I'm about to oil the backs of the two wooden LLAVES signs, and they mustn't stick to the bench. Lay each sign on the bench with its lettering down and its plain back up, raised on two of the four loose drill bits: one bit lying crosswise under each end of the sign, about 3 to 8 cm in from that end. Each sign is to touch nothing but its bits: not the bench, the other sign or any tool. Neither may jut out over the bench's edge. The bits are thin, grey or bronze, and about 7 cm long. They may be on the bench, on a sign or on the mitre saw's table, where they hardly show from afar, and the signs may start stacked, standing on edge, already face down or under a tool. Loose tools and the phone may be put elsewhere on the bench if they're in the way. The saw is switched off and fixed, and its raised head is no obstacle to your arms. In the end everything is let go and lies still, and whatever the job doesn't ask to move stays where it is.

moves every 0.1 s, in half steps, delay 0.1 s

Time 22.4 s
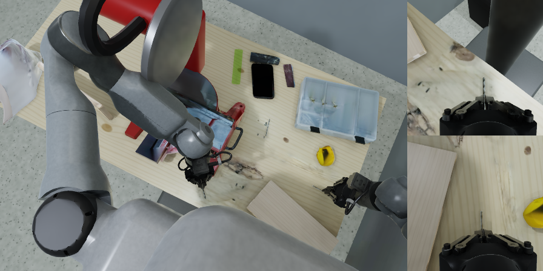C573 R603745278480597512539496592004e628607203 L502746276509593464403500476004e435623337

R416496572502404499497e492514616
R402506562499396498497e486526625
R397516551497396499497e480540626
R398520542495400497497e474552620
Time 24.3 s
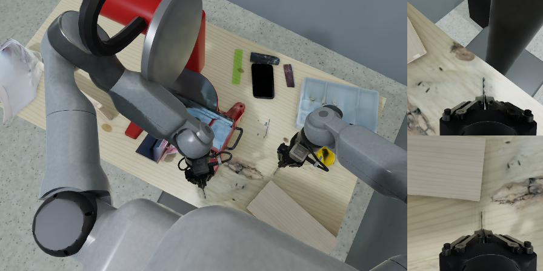C573 R570749296488598483420500560004e620623244 L502746276509593464403500476004e434623336

L496498499496490501496e480506496
L491494499492480502496e460510492
L485490501489470504496e437512487
L482486502484462503496e417514479
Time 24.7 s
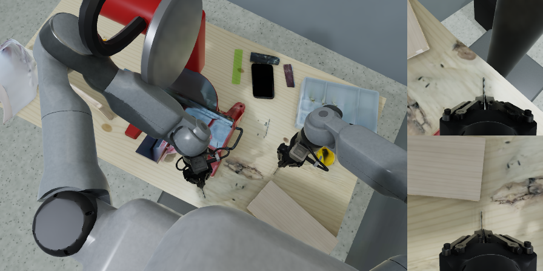C573 R570749296488598483420500560004e620623244 L501745276513591461407497463004e426625334

L478482505482456502496e401516467
L475480506480448504496e388518455
L471478509477442506496e382518442
L468474511474438504496e377514427
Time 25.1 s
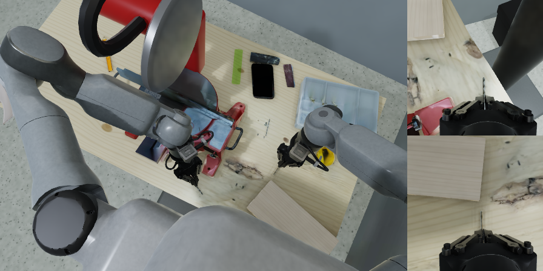C573 R570749296488598483420500560004e620623244 L496741278526585454427486433004e405628325

L463472516474434504496e376508410
L459470518474432504496e379504394
L454468521474430504496e387498379
L449466525474430504496e398490367
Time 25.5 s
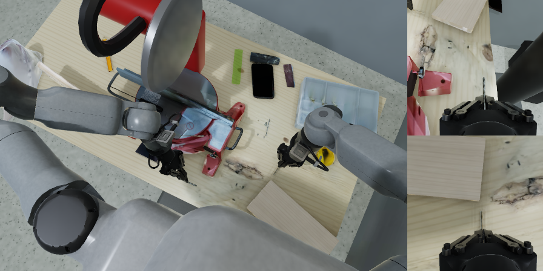C573 R570749296488598483420500560004e620623244 L488734282545578456467469411004e381628305

L446464528473430502496e410484359
L442464529475432502496e427478354
L435466528478434503496e442472350
L439464526479436501496e458470352
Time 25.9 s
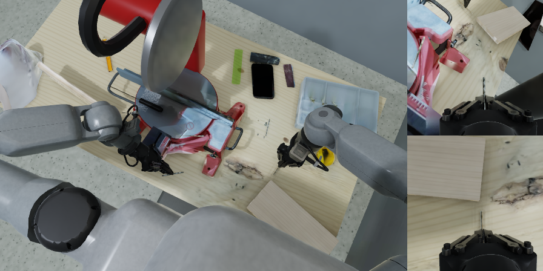C573 R570749296488598483420500560004e620623244 L476727288563572470512452413004e366624276

L437464525481440500496e472466358
L436466523484444501496e488464367
L439468520487450500496e498464379
L444470516490456501496e506466395
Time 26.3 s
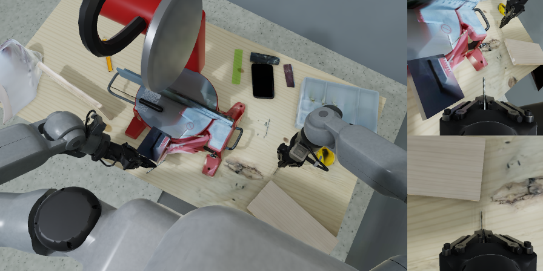C573 R570749296488598483420500560004e620623244 L464719293572569489544442431004e361618249

L451474512492464501496e511470410
L461478509494472500496e513476430
L470484506496478499496e511482450
L482492504498488501496e508488472
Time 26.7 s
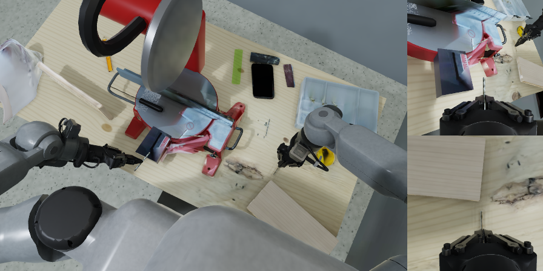C573 R570749296488598483420500560004e620623244 L455715295573568501558439446004e363613234

L494498500e503496491
L498500501
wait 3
L471530522503498510496e497512505
L400596581516492535496e491542518
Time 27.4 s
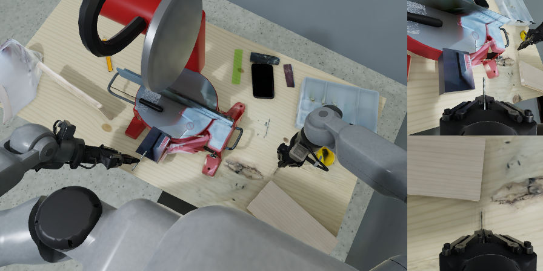C573 R570749296488598483420500560004e620623244 L453716296571570503560441446005e363615233

L313658648529486562496e487572536
L259666682536484577496e488584548
L346594614522490548496e494552532
L367560594519492538496e497540530
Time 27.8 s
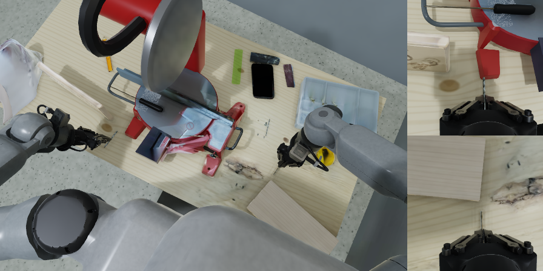C573 R570749296488598483420500560004e620623244 L416743324536590524582483445005e362626239

L378550582516494537496e499534528
L423528553509496522496e500520519
L485508511
hold
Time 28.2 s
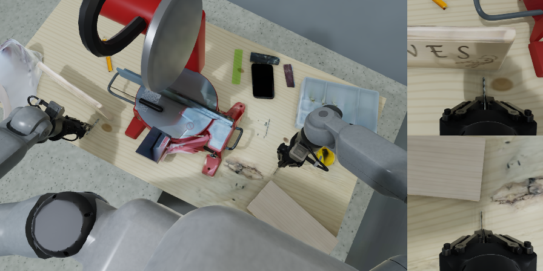C573 R570749296488598483420500560004e620623244 L401749334520593531584500446005e361630243

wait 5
R499506498 L501504502
R499510496 L501510504
R497514499 L501512504e497480530
R497514499 L503512503e497472537
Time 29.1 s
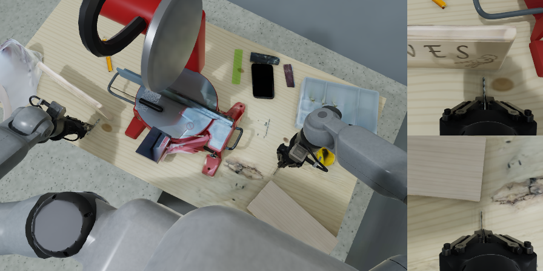C573 R570751296488598483420500560004e620624244 L402751335520593532584500446005e361630245

R500512500 L499512498
R502510499 L497510499
R503506501500500500521 L497506499500498500520
R503502501500500500521 L500500500500498500520e500486513
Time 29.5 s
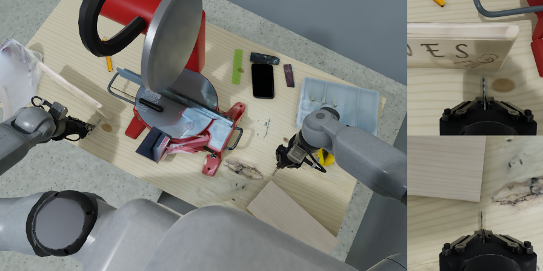C573 R570752295488598483420500560006e620624245 L401752335520593532584501446006e361627249

R501494502501500502517 L502492499499500498516e499482509
R501488502501500502505 L503486497499502498505
R503476501 L502478499
R501470502 L501472497
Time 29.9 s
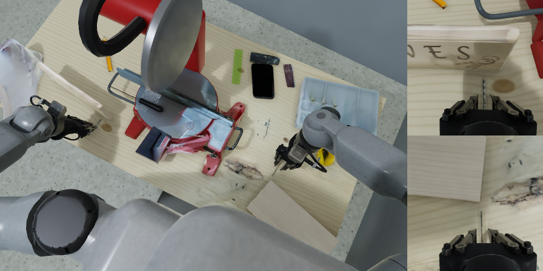C573 R570750295488598483419500559023e620624244 L401750335521593531584500446023e361625249

R501468502 L501470497
R501480502 L503482497
R503492501 L501494497
hold
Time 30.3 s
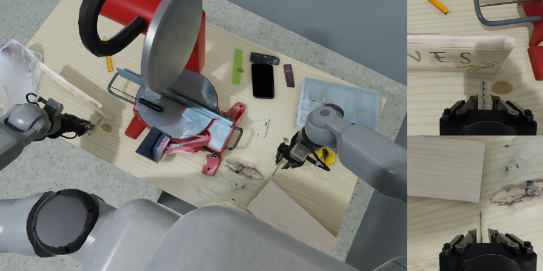C573 R570747296488598484419500559023e620622244 L401746336521593532584500446023e361624246

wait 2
R502500525504496499500e492500515
R502504590513480494500e469504552
R492506661523462488500e440510593
R469500693525452487500e417514613
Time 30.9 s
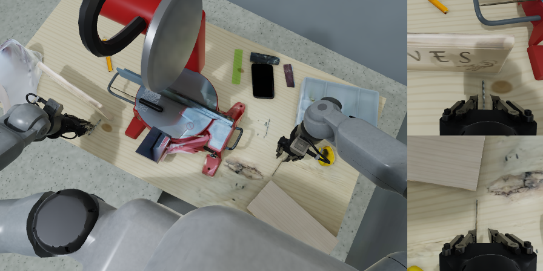C573 R571747311494599491412499548023e615622251 L401746335521593532584500446023e361624246

R450494674522454489500e412514605
R453494621515470493500e433512572
R471498552506486498500e467506534
R491502511
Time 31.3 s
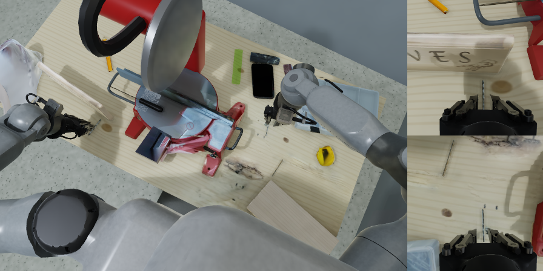C573 R564746336500600500404500527023e604624265 L401746335521593532584500446023e361624246

hold
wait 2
L532492494500502494500e501508491
L613464478499510473500e503530465
L703424459502520449500e509558438
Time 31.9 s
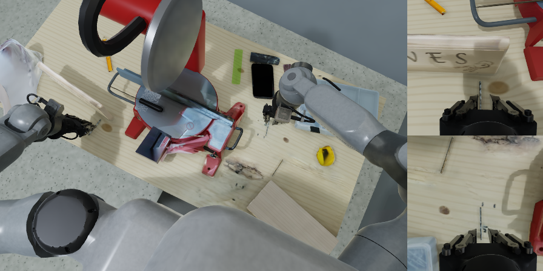C573 R564746336500600500404500527023e603624266 L410744333528591530582493444023e362628242

L748390448507526437500e516578427
L732378445508528441500e519582437
L660406460508520460500e517560461
L568456484505508482500e508528485
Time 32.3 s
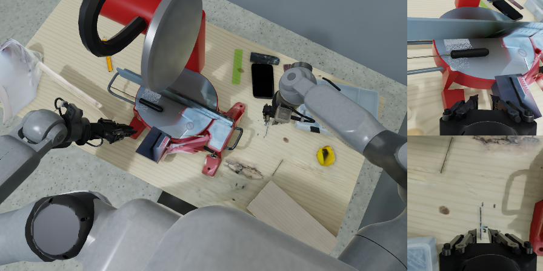C573 R564746336500600500404500527023e603624266 L452723323565572525564467430023e364639232

L516490497
hold
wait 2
L506500500502504499500e499506504
L528502497506512498500e502522514
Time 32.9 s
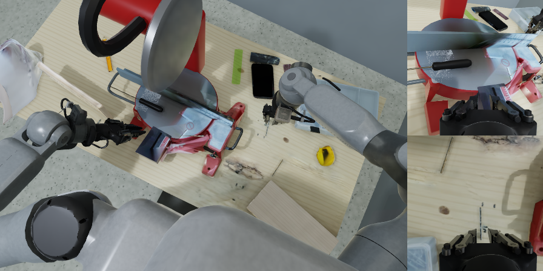C573 R564746336500600500404500527023e603624266 L455722322567570525562466429023e365643232

L557502494510524497500e505544528
L581500490514536498500e509564546
L594500490518544498500e513572559
L597500489521548501500e516574568
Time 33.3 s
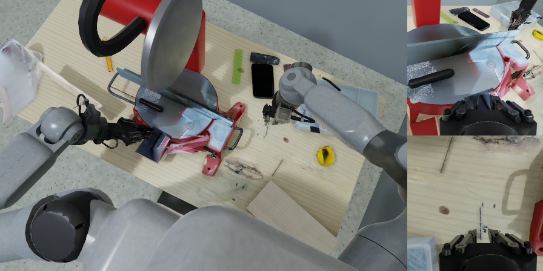C573 R564746336500600500404500527023e603624266 L468723320572568515543473414023e366652239

L590498492525548505500e521568575
L578498493523548507500e522558579
L565498498524544509500e522546579
L546498506523536511500e521532569
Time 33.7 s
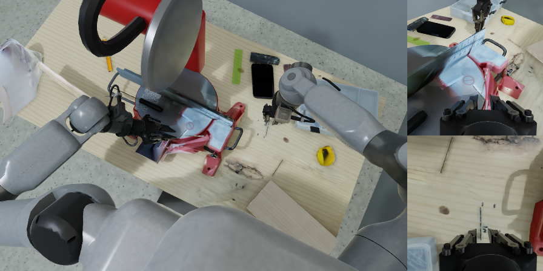C573 R564746336500600500404500527023e603624266 L484723319571571503513491401023e370664252

L529500505518528511500e516522554
L518498505511516507500e511512534
L509498501505506503500e505504515
hold
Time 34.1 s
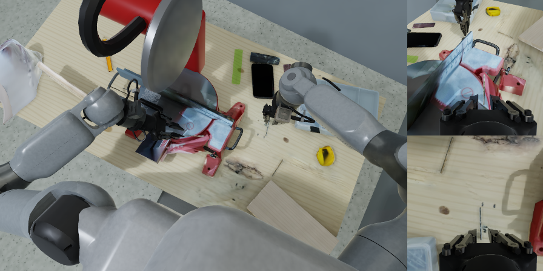C573 R564746336500600500404500527023e603624266 L488723320567574500500500400023e373668261

hold
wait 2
R499504498 L510504499
R501510496 L521510499500502500500
R500512494 L529512499
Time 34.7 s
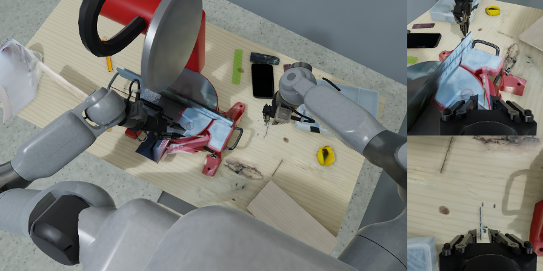C573 R564747336500600500404500526023e603625266 L490724319567574500499500400023e373668262

R500512494 L526514502e504498532
R500510494 L521512501e502494531
R501516496 L508516499
R501522497e492500507 L502520499
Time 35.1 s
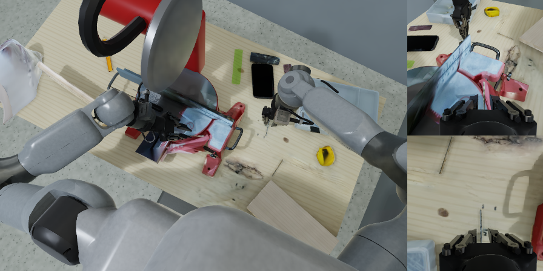C573 R563749335500600500404500526023e603625266 L494726319567574500499500400023e374668267

R502518499e490498509 L500516500
R504512501 L501514502e497490511
R501510504 L501516502e496488514
R501510502499502498476 L496514501498502501477
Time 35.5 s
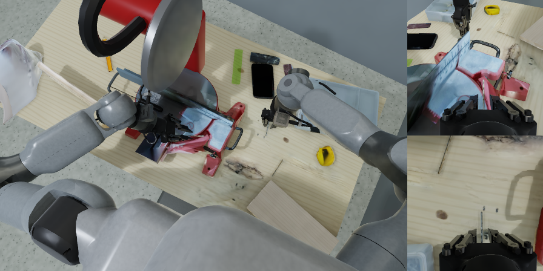C573 R564752335500600500404500526023e602626267 L494729319567574500499501400023e374668268

R500510500500502500476 L498510501498502501477
R501508497500500500485 L497508505501498502486
R503504497 L497506503
R503504497 L496506501
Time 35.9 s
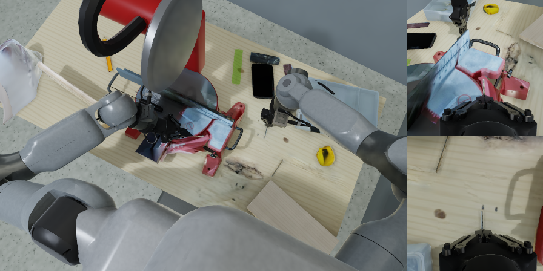C573 R563753335500600500404499526003e602626268 L494730319567574499498501400002e374667269

R503504497 L496506501
R503494497 L496494501
R503482497 L496482501
R503472497 L499472498e489470518
